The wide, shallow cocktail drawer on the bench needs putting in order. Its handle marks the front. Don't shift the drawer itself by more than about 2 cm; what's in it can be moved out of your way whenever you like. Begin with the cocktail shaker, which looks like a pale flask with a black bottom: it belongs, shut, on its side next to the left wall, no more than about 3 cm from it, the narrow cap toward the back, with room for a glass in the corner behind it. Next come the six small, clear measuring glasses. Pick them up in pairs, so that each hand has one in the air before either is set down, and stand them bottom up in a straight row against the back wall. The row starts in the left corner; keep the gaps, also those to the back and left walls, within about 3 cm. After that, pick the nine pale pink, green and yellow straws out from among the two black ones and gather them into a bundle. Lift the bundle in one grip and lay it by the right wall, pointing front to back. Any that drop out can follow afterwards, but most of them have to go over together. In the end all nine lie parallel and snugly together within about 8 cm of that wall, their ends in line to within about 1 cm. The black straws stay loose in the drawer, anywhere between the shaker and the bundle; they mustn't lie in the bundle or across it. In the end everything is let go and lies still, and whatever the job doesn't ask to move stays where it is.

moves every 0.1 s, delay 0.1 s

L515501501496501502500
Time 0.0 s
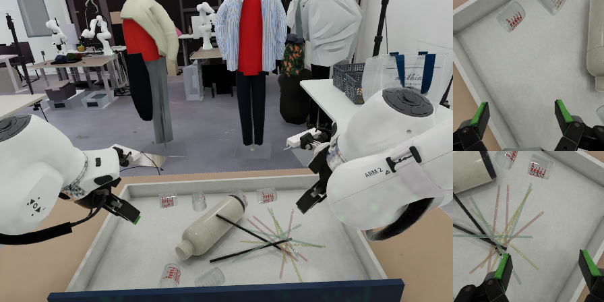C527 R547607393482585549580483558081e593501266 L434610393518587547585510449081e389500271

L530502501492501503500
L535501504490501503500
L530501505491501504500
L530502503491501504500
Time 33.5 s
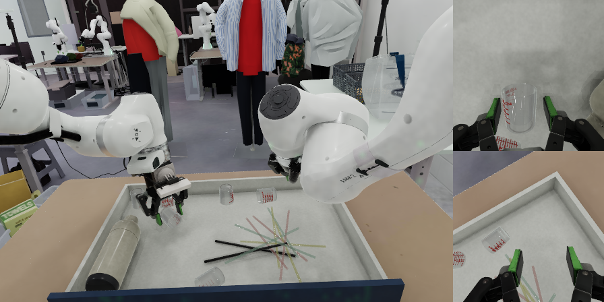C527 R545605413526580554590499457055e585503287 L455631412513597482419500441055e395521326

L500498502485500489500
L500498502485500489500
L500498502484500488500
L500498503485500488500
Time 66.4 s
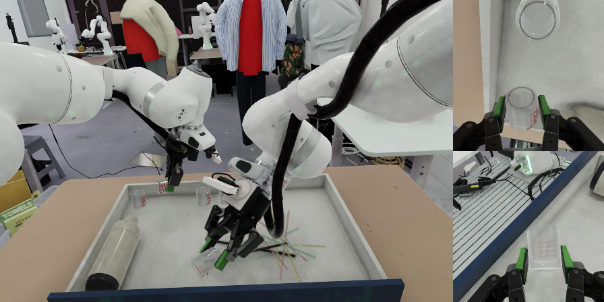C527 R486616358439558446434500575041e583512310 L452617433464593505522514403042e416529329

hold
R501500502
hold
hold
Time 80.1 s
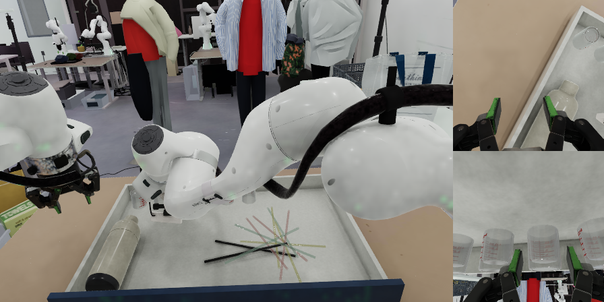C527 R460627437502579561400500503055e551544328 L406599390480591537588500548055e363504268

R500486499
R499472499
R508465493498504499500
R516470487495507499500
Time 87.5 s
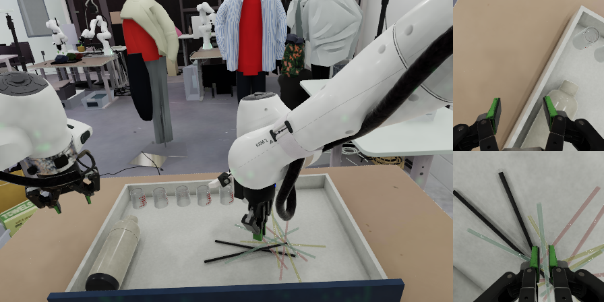C527 R514628389500600499551501586005e579509303 L406599390480591537588500548055e363504268

hold
R500494500
R500489500
R500478499
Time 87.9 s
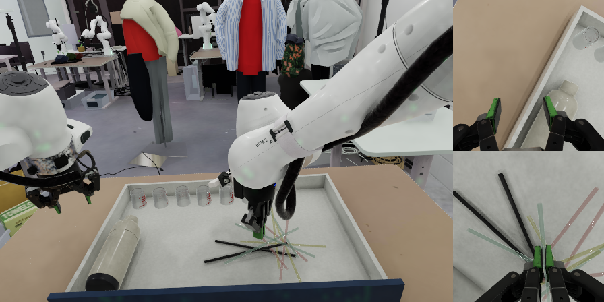C527 R514626389500600499551501586003e579509301 L406599390480591537588500548055e363504268

R500471498
R500480498
R500494498
R500504499
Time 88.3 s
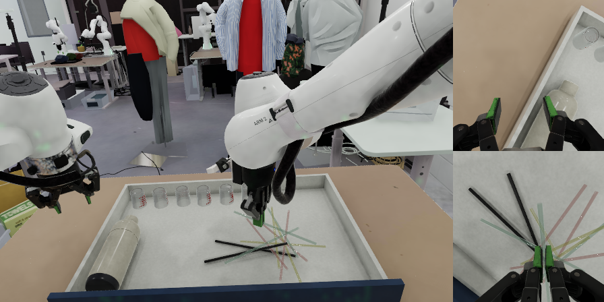C527 R514619388500600499551501586003e579507298 L406599390480591537588500548055e363504268

hold
hold
hold
hold
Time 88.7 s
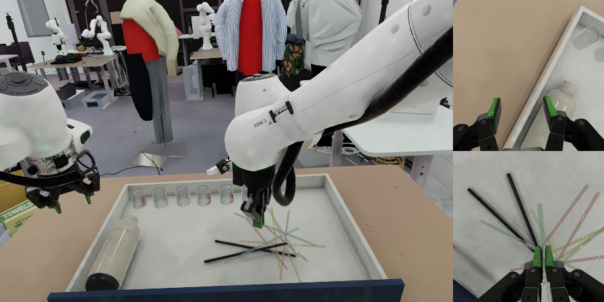C527 R514619389500600499551501586003e579508299 L406599390480591537588500548055e363504268

hold
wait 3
R489502503500508499497
R477504506500516499497
R469506509499518498497
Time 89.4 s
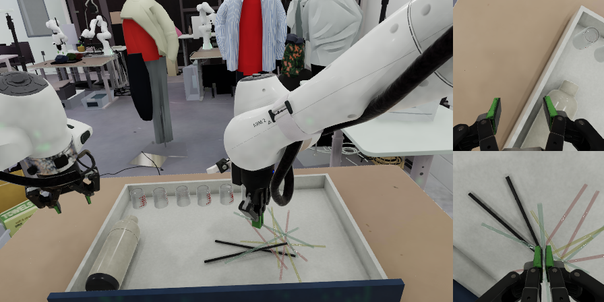C527 R510619389500600499560501580003e578509301 L406599390480591537588500548055e363504268

R471506510499518498497
R474504511499519498497
R472504509499519498497
R472505509499518498497
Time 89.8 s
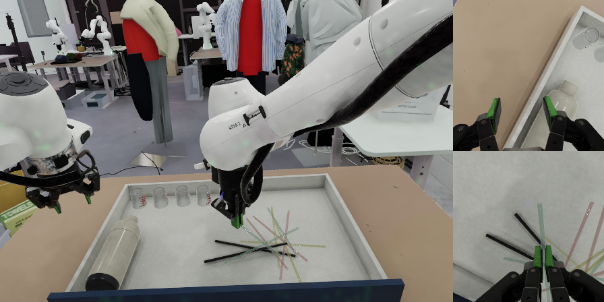C527 R498621392501600496580502560003e573514309 L406599390480591537588500548055e363504268

R473505511499518498497
R473505510499519498497
R472505510498519498497
R472505510499518498497
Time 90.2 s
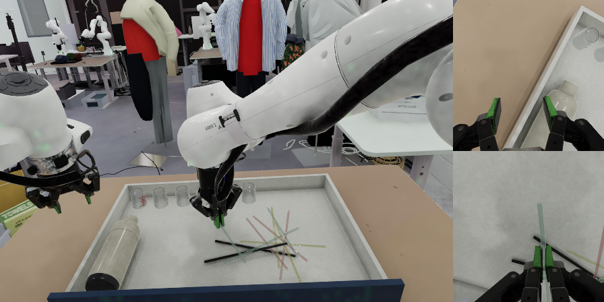C527 R487623395501600494593501536003e566521316 L406599390480591537588500548055e363504268

R472505510499518499497
R472504509499519499497
R475504508498517499497
R483503506499511499497
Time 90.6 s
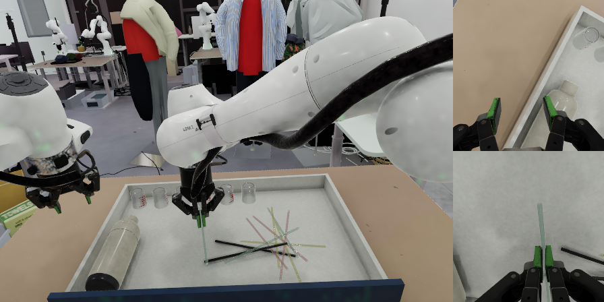C527 R476625398500600491599501510003e559529321 L406599390480591537588500548055e363504268

R488506505500508499497
R490508503500507500497
R490509503499506500497
R494510503500503500497
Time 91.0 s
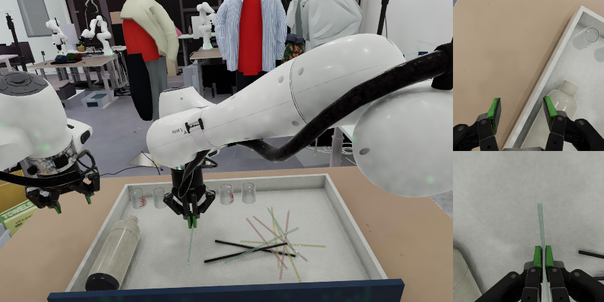C527 R472628399499600490600501500003e556533323 L406599390480591537588500548055e363504268

R498508502
R499508501
R500509501
R500507502
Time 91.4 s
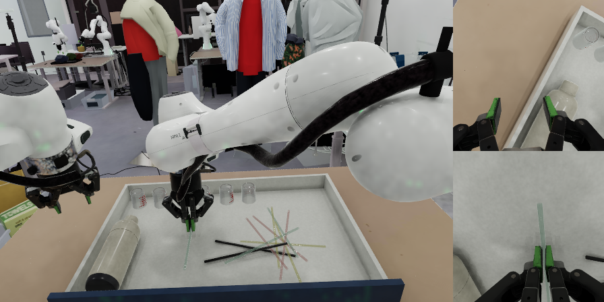C527 R471630400499600490600501500003e555535323 L406599390480591537588500548055e363504268

R500507501
R500506501
R500505501500501499514
R500503502500501499511
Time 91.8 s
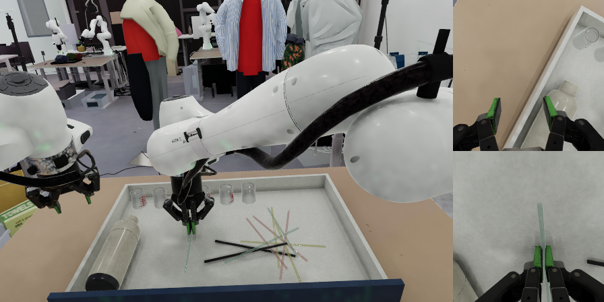C527 R471632399499599490600501499004e555535324 L406599390480591537588500548055e363504268

R499501502501500499510
hold
R500502501
R501502501
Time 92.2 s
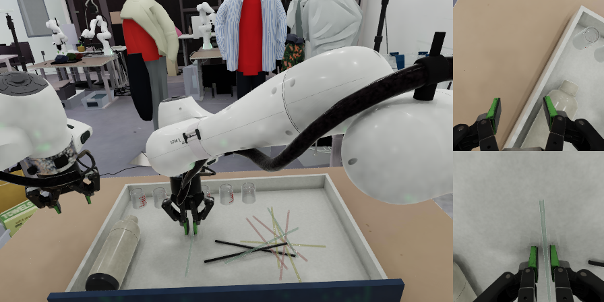C527 R471632400499600490600501499014e554536324 L406599390480591537588500548055e363504268

hold
hold
hold
hold
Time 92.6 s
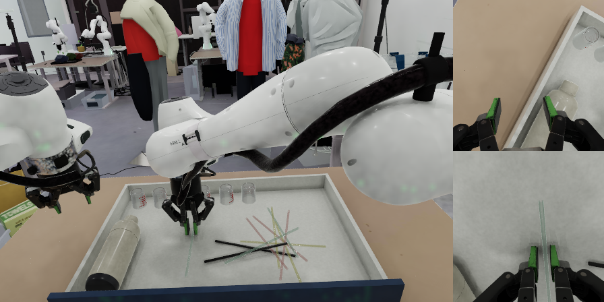C527 R471632400500600491600500499014e554535323 L406599390480591537588500548055e363504268

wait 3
R501489500
R502477500500501500500
R517477498500508500500
R530487496500514500500
R525500496500510501500
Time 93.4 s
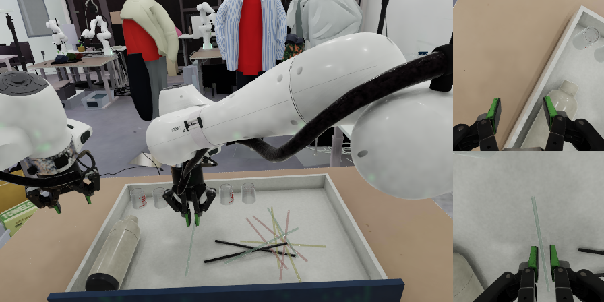C527 R477625400499600492599500488014e557530321 L406599390480591537588500548055e363504268

R522500496501510501500
R526498495501514500500
R528498496501511500500
R527497495501511500500
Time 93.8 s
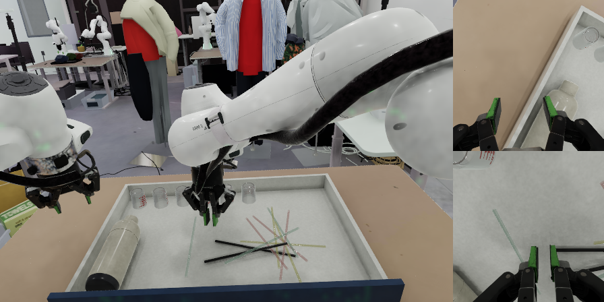C527 R488625399498600494596500473014e563523316 L406599390480591537588500548055e363504268

R528499495501514500500
R526499496501511500500
R527497495500511501500
R528498495500515500500
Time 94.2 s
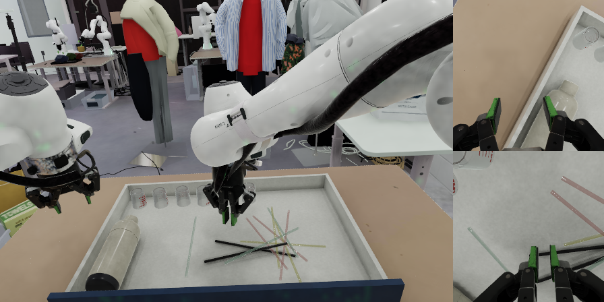C527 R498624397497600495590500456014e569517311 L406599390480591537588500548055e363504268

R526499497501512500500
R526498496501511500500
R527498494501514500500
R527498497501511500500
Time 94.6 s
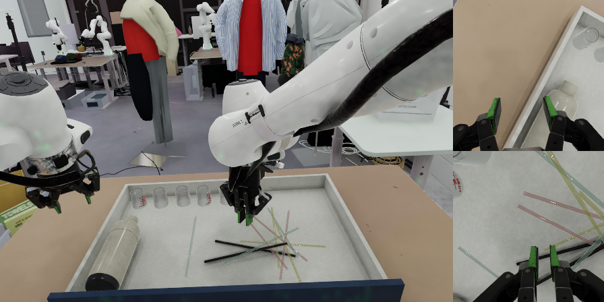C527 R510624396497600497579500439014e573512306 L406599390480591537588500548055e363504268

R527497496501511500500
R527498495500515499500
R526499497500512499500
R525498497501510500500
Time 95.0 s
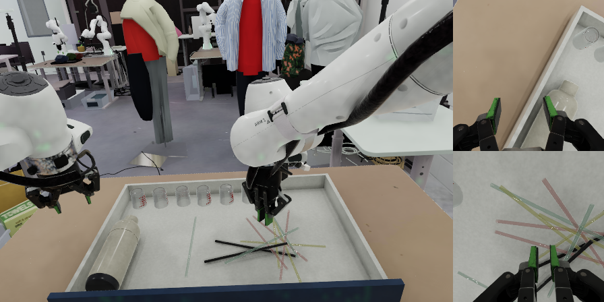C527 R522623395498600498567500426014e577509301 L406599390480591537588500548055e363504268

R523498496501512500500
R526498496501512500500
R514498497500506500500
R509499498500504500500
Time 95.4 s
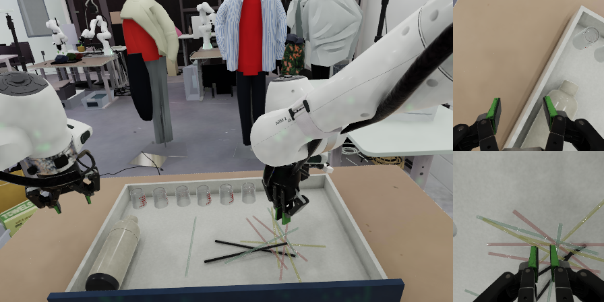C527 R531622394498600500555501417014e580507297 L406599390480591537588500548055e363504268

R511500498500505499500
R514499498500506499500
R511498498500505500500
R507499499500504500500
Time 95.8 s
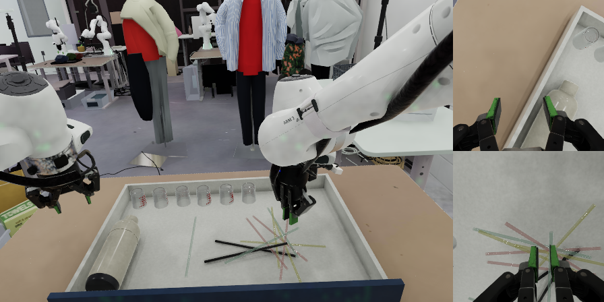C527 R535621393499600500549500413014e581506295 L406599390480591537588500548055e363504268

R507500499500503500500
R507500498500503500500
R508499498500503500500
R507499499500503500500
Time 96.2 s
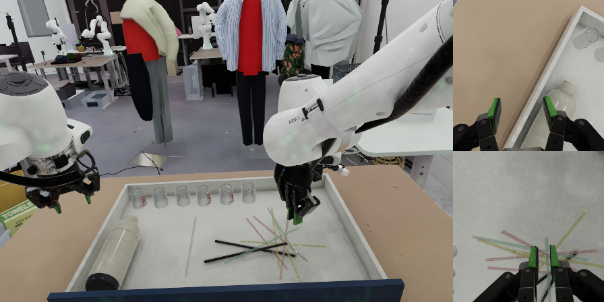C527 R538622393499600500545500411014e582506295 L406599390480591537588500548055e363504268

R503499499
hold
hold
hold
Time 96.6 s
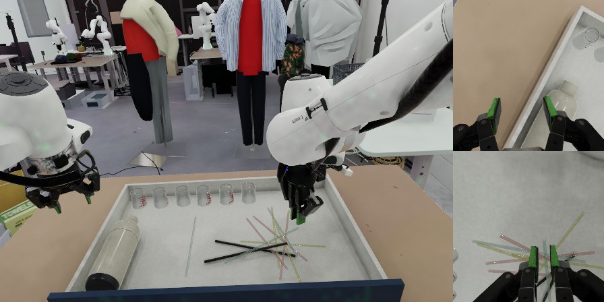C527 R539621393499600500544500410014e583506295 L406599390480591537588500548055e363504268

R500507499
R500515499
R499517500
R499513501
R499507501
